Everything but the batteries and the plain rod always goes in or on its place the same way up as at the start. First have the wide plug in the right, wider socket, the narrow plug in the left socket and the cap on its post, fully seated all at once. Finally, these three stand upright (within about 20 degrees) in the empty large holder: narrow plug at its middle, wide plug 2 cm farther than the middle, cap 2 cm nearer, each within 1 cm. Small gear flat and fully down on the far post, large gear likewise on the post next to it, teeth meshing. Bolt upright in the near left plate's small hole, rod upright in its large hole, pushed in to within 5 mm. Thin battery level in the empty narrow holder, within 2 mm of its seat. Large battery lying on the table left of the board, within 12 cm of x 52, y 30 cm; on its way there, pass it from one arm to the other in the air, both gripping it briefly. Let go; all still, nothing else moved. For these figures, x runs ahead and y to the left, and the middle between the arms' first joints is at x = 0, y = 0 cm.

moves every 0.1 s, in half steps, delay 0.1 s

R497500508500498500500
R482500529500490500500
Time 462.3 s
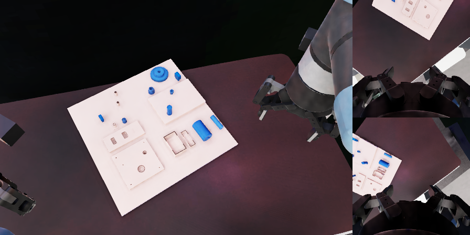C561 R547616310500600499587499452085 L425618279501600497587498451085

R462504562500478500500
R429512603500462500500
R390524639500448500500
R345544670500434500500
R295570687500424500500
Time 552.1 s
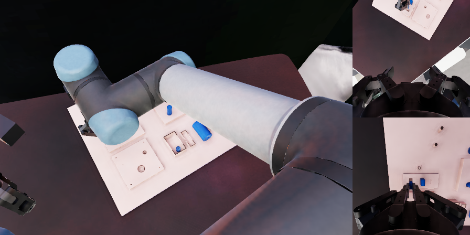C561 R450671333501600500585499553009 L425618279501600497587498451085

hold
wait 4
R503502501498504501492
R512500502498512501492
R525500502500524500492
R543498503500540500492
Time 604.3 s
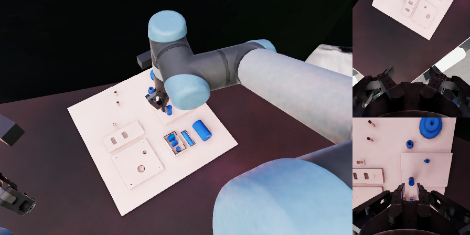C561 R491670354500600499584500554031 L425618279501600497587498451085

R498514505
R498514505
R498512505
R498512505
R499510503
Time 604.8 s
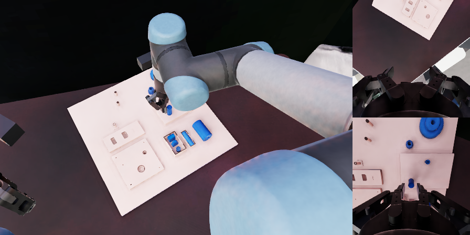C561 R491672355500600499584500554031 L425618279501600497587498451085

R499508503
R499506503
R499508503
R499508503
R499508503
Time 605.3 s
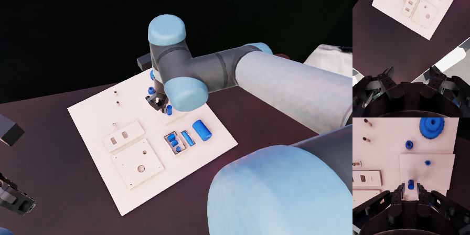C561 R491673355500600499584500554031 L425618279501600497587498451085

R499508503
R499506503
R499506503
R499506503
R499506503
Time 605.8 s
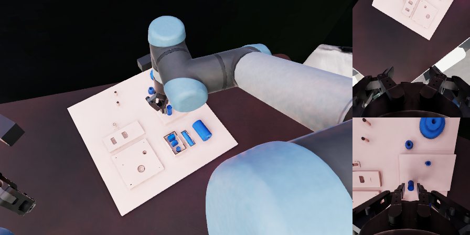C561 R491674356500600499584500554031 L425618279501600497587498451085

R499506503
R499504503
hold
R500500500
hold
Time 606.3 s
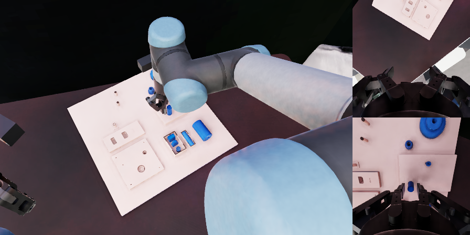C561 R491675356500600499584500554031 L425618279501600497587498451085

R500498500
R500498500503500501470
R500498500501500502470
R500498500501500502470
hold
R501498497500500500479
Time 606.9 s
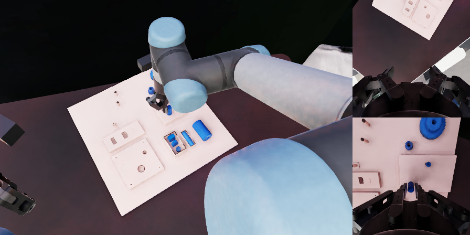C561 R491675356500600500584500554015 L425618279501600497587498451085

R501498497500500500485
R501498497500500500485
R501498497500500500485
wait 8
R501496502
R501492502
R501480502
R501470502
R500460504
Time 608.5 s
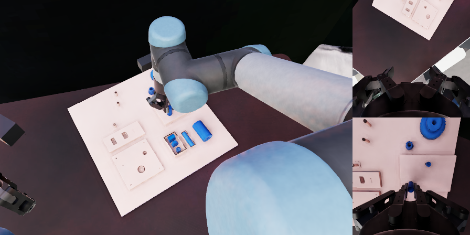C561 R491674355500600499584500554015 L425618279501600497587498451085

R500462504
R500470504
R500480504
R499488507
R499492507
